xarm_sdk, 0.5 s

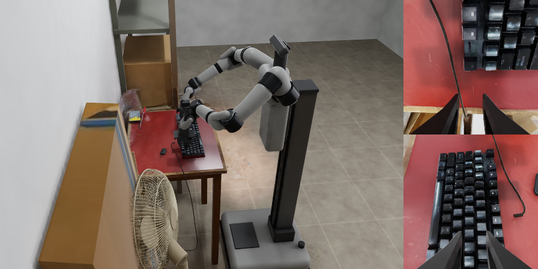R 406 -219 95, -2 74 -67, 100 1 -1, 25. L 435 -17 80, 2 1 -100, -100 -3 -2, 24. Camera 509 1584 1260, -8 -82 -56, -99 10 0
right.set_servo_cartesian([406.0, -218.6, 95.1, -179.1, -47.8, 90.1])
right.set_gripper_position(234)
left.set_servo_cartesian([434.9, -16.5, 80.3, -178.8, 0.8, -88.0])
left.set_gripper_position(230)

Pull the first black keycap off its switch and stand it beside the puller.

right.set_servo_cartesian([419.5, -219.3, 86.9, -179.0, -54.9, 90.7])
right.set_gripper_position(241)
left.set_servo_cartesian([440.8, -33.5, 67.3, -179.5, 0.6, -87.8])
left.set_gripper_position(228)
